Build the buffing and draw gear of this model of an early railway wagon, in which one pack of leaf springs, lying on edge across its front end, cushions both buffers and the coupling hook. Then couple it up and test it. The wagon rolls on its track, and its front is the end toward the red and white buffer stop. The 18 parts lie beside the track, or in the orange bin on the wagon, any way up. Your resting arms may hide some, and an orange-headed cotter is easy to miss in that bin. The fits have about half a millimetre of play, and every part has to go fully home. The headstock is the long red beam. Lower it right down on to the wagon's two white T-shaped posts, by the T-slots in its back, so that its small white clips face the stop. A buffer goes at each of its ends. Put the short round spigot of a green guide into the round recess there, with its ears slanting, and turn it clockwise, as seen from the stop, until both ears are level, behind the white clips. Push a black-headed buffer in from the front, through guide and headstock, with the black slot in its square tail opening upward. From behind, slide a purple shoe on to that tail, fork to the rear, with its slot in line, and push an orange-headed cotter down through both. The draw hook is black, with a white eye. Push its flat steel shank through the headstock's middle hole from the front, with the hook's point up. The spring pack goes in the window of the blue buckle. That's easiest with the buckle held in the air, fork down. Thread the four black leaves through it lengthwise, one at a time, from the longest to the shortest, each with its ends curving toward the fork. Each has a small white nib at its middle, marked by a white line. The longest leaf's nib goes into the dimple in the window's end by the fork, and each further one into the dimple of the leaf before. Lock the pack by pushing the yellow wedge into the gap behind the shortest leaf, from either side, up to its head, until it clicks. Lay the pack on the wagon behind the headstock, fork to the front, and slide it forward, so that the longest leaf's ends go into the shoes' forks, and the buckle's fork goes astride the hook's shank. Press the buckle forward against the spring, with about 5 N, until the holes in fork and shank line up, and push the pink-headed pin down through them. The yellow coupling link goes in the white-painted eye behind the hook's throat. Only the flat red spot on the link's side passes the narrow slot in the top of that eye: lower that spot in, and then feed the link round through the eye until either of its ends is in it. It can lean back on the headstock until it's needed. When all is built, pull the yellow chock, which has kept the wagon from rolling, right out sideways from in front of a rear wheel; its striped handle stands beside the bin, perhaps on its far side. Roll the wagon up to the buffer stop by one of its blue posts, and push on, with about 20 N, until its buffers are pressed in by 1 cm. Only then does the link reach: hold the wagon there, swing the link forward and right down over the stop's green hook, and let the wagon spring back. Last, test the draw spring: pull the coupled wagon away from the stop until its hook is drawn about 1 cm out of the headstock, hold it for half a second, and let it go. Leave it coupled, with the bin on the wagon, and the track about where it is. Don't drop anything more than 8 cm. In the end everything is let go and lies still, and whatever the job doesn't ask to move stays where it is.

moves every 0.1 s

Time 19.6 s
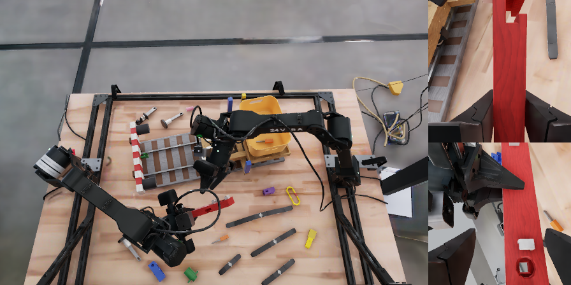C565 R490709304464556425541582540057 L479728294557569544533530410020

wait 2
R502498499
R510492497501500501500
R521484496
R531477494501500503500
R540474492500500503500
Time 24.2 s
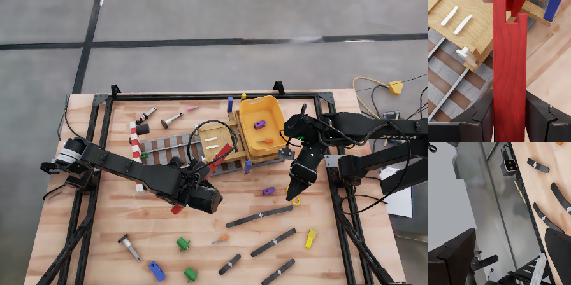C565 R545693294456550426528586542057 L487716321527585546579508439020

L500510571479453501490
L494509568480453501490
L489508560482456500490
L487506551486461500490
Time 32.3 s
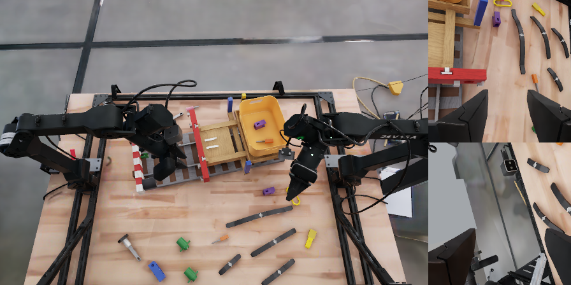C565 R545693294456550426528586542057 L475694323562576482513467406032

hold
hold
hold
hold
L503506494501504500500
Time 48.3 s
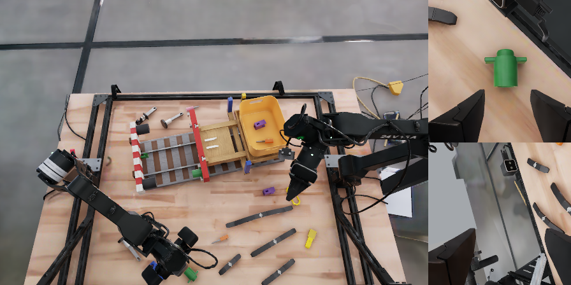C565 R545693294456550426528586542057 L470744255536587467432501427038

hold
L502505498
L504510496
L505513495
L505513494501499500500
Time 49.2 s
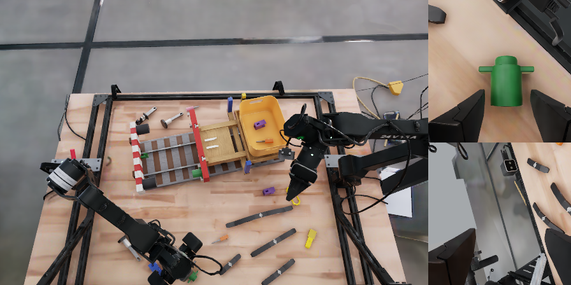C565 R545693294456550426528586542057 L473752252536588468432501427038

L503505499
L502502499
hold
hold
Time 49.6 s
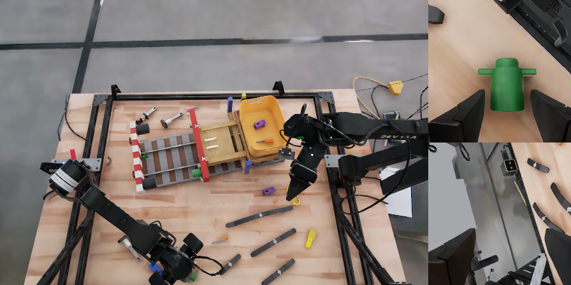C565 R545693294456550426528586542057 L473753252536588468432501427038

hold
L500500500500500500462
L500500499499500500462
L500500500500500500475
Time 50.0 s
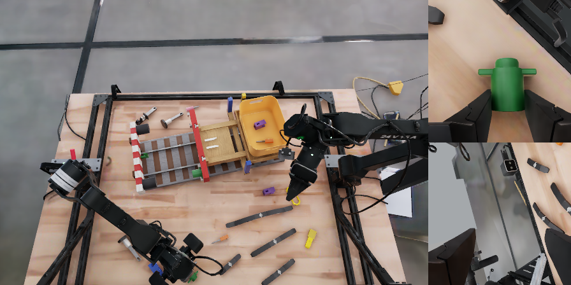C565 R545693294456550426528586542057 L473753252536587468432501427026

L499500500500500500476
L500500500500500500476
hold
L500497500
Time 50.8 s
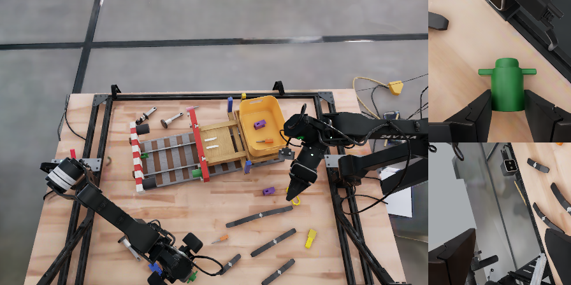C565 R545693294456550426528586542057 L473749252536587468432501427026

L500489500
L499487500
L500484500
L500488500
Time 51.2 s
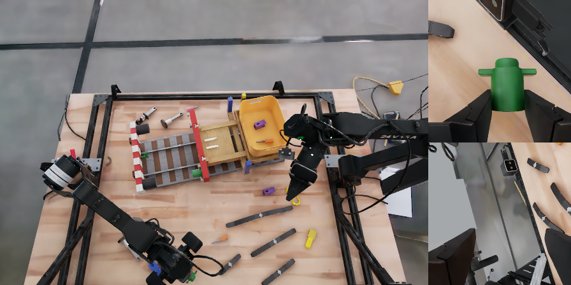C565 R545693294456550426528586542057 L473744251536587468432501427026

L500494500
hold
hold
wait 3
L501500505
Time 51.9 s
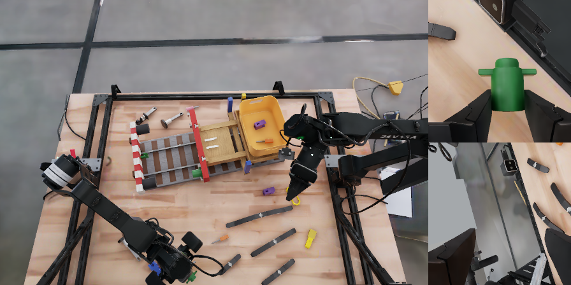C565 R545693294456550426528586542057 L473743252536587468432501426026

L504499518501499503490
L508499536502497507490
L509497552501495511490
L506494564499494513490
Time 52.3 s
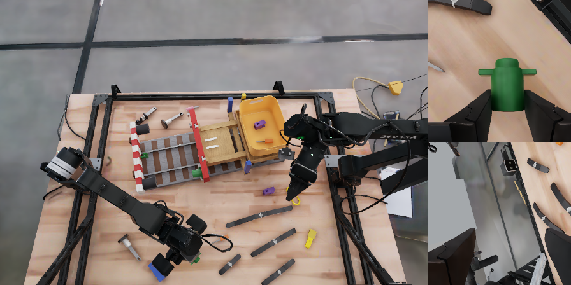C565 R545693294456550426528586542057 L476743268528591471437495423026

L501492572498493515490
L494489575496492517490
L487484574492491517490
L481480570489490515490
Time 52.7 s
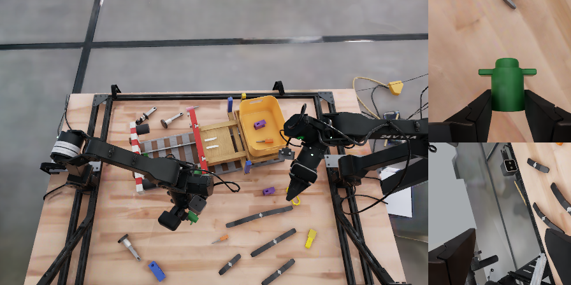C565 R545693294456550426528586542057 L474737297511593465450475417026

L478478563488489513490
L476477554487489511490
L477477544487489508490
L480479534488490506490
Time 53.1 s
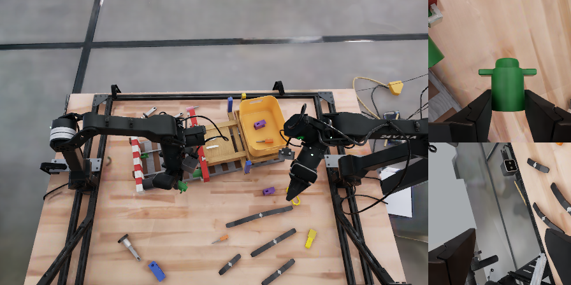C565 R545693294456550426528586542057 L465728318505587451468454417026

L485483524491492504490
L491490514495496502490
L496496505
hold
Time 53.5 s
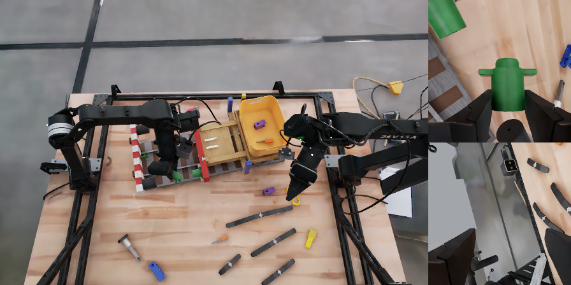C565 R545693294456550426528586542057 L462724323506584445474448418026

hold
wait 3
L501500505499498500490
L503501517498495499490
L505503534496490499490
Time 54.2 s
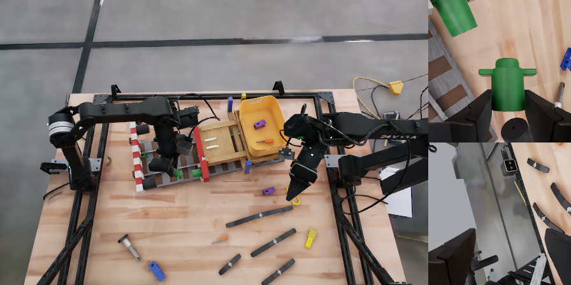C565 R545693294456550426528586542057 L462724327509582444478447418026

L504505550495485498490
L501506561494482497490
L495507568493480496490
L489508572493478496490
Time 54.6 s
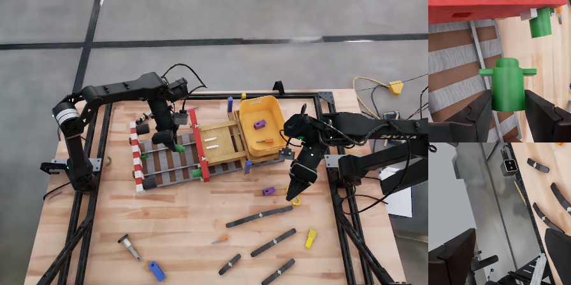C565 R545693294456550426528586542057 L462727352527577442497440420026

L483507571494478495490
L479507566495480495490
L478506555496483495490
L480505542497487496490
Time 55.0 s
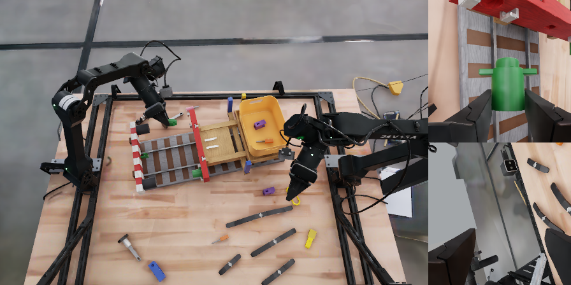C565 R545693294456550426528586542057 L454730377547570447513435425026

L487503525498492498490
L494501510500497499490
hold
hold
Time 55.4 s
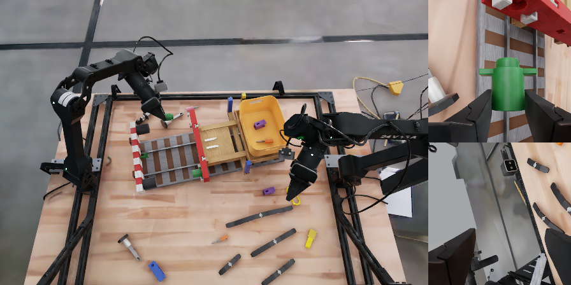C565 R545693294456550426528586542057 L451730381551569448516434427026

hold
hold
L509502498497498498490
L528505493491495492490
L541507487486494488490
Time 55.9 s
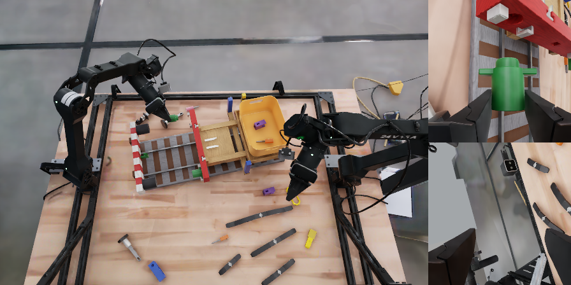C565 R545693294456550426528586542057 L458731379557562446514428433026

L535506488487496490490
L516503494494498496490
L503501500
hold
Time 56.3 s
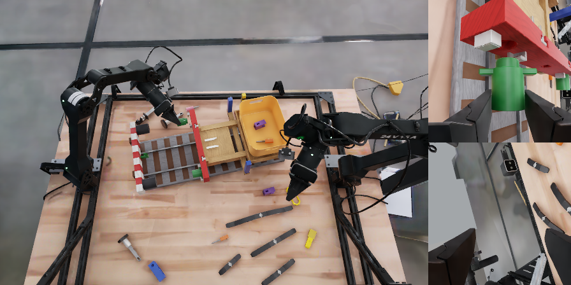C565 R545693294456550426528586542057 L464733377562554443512421439026

hold
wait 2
L502500501
L505501500
L505501501
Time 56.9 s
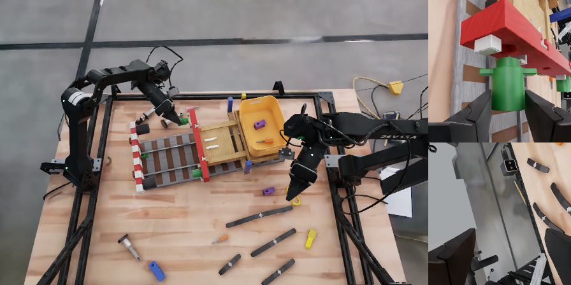C565 R545693294456550426528586542057 L465733377562554443512422439026

L505501501
L504501501500501500490
L504500501
L504501501
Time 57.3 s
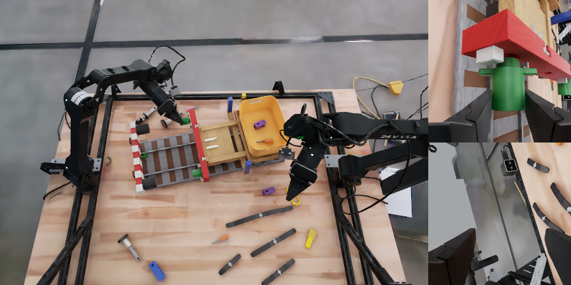C565 R545693294456550426528586542057 L467733378562554443511422439026

L504501501
L504500500
L504500500
L504500501
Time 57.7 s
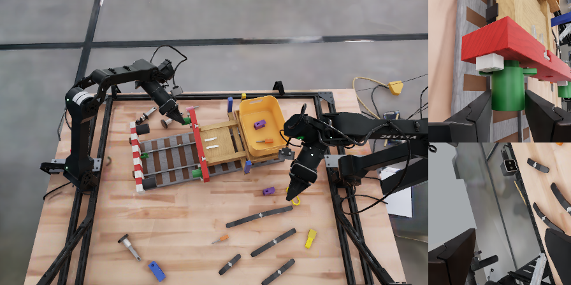C565 R545693294456550426528586542057 L468733378562554443512422439026

L504500501
L504500501
L504500501
L503500500
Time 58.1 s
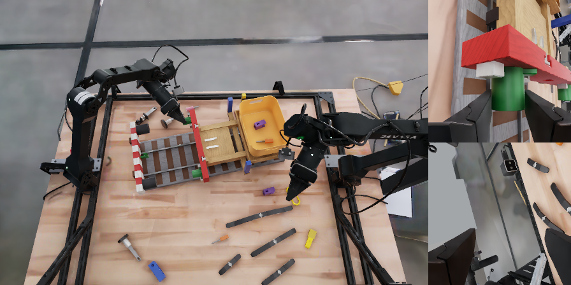C565 R545693294456550426528586542057 L469733378562554443512421439026

L502500500
hold
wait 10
L501501500508501502490
L500501500515501504490
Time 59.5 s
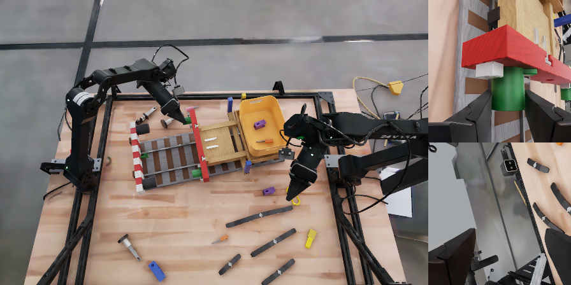C565 R545693294456550426528586542057 L469733378560559446513426434026

L501501500519501504490
L501501500519500504490
L500502500519500504490
L501501500519500504490
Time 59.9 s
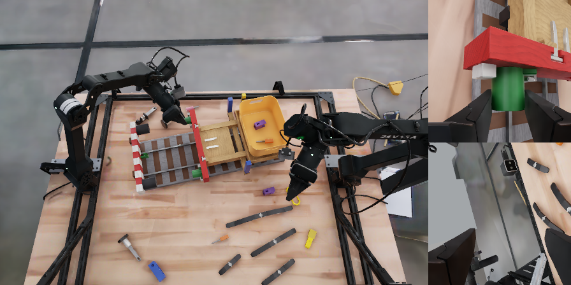C565 R545693294456550426528586542057 L469733378556574464517447417026

L501501500519500504490
L500502501519499504490
L500502501519499504490
L500501501519499504490
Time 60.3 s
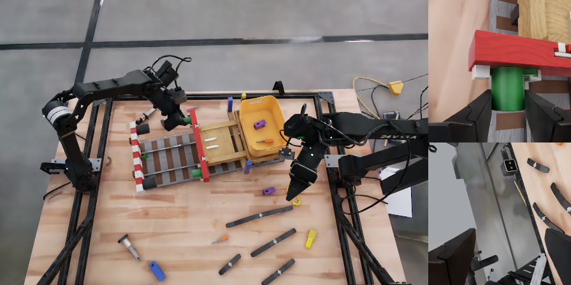C565 R545693294456550426528586542057 L469733379552584485519472406026

L500501500519500504490
L500502500519500504490
L500501501519500504490
L500502501518499504490
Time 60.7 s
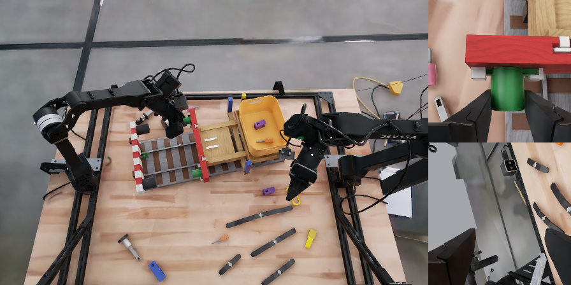C565 R545693294456550426528586542057 L469733379547588508520499402026

L500501500511500502490
L500501499504500501490
hold
hold
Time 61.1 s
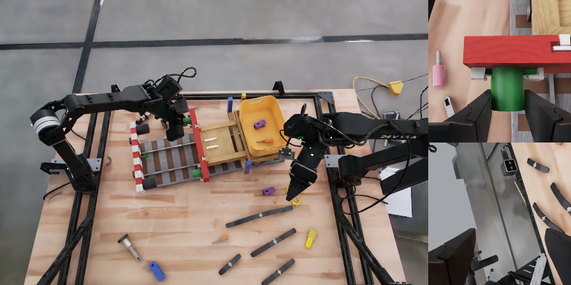C565 R545693294456550426528586542057 L469733379546588515520506402026

hold
hold
L500502500499500500514
L500501499499500500514
L500501500500500501512
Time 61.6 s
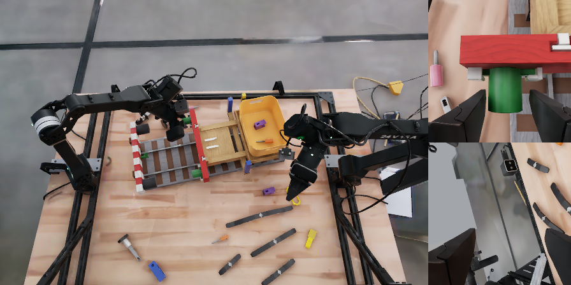C565 R545693294456550426528586542057 L469734378546588514520505402037

hold
hold
hold
hold
L497495499
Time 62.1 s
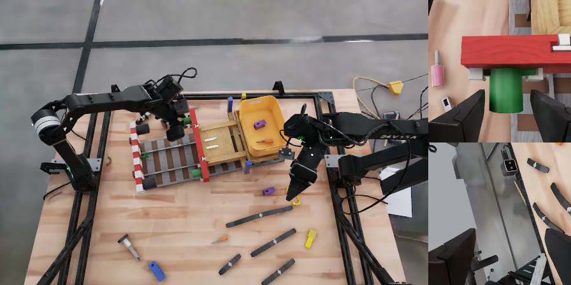C565 R545693294456550426528586542057 L469734379546588514520506402038

L494489498
L493486498
L493487498
L494489498
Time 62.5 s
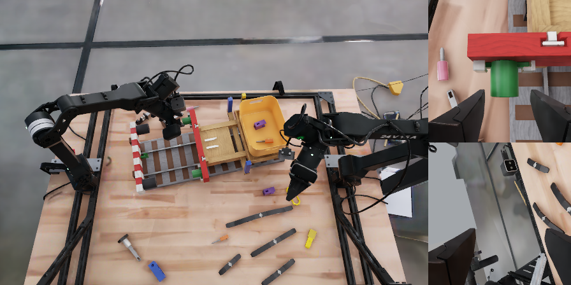C565 R545693294456550426528586542057 L467729378546588514520506402038

L496488499
L498486499
L498485499
L498485500
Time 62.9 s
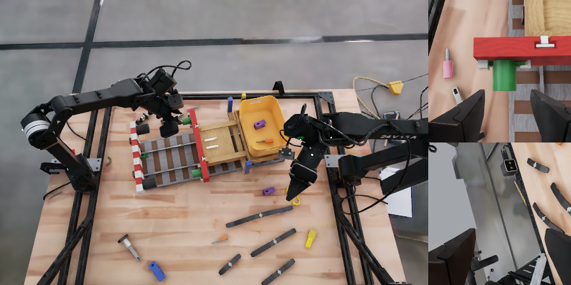C565 R545693294456550426528586542057 L466724378546588514520506402038

L498488500
L499493500
L500498500
hold
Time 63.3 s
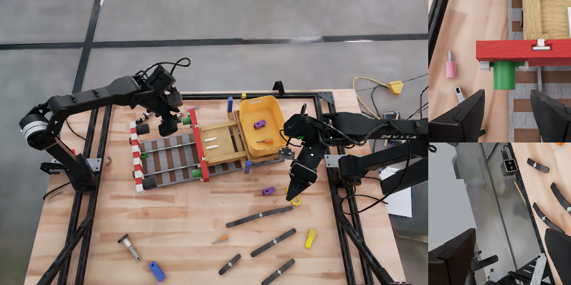C565 R545693294456550426528586542057 L465721378546588514520506402038

hold
L498502502498499501500
L494510507494496506500
L487520514488491512500
L481528518483487516500
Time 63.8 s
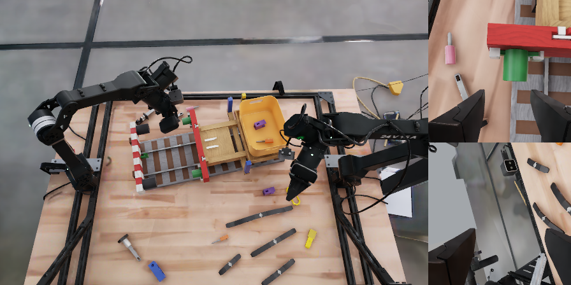C565 R545693294456550426528586542057 L462727381535593507527497404038

L475532519479485519500
L472531517477484520500
L470528515478483520500
L473524511480485518500
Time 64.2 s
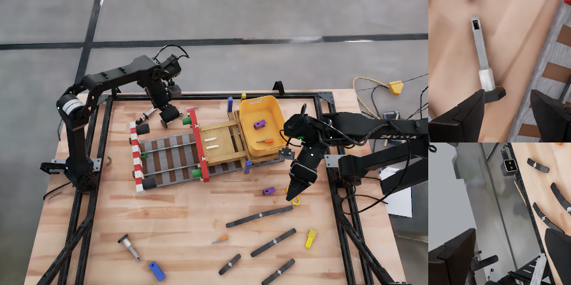C565 R545693294456550426528586542057 L451738388509598483551481416038

L478517507484488514500
L486510504490493508500
L494504502496497503500
hold
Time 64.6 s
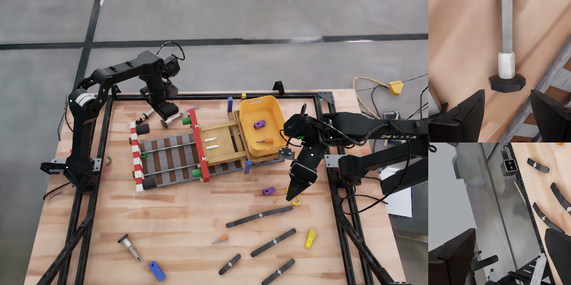C565 R545693294456550426528586542057 L446742390501596472560477424038

hold
hold
hold
L501506498500499501517
L501512496500498501517
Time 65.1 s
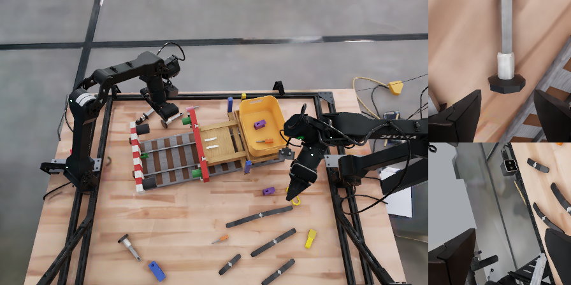C565 R545693294456550426528586542057 L446743389501596472561477424049

L501511496500499501510
L500510497
L501512497
L500514496
